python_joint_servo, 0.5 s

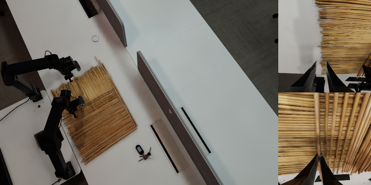R joints 60 129 105 -67 2 59, 212 71 33, -1 -3 -100, 4 -100 3, 6. L joints -3 95 75 -68 -1 -5, 300 291 102, -2 1 -100, 4 -100 -1, 26. Camera 542 -332 1303, 11 22 -97, 87 -49 -1
right.servo_j([1.053, 2.250, 1.840, -1.164, 0.041, 1.027])
right.gripper.move(0.006)
left.servo_j([-0.048, 1.662, 1.314, -1.188, -0.018, -0.083])
left.gripper.move(0.026)

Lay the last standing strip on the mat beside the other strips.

right.servo_j([1.050, 2.261, 1.827, -1.137, 0.041, 1.013])
right.gripper.move(0.000)
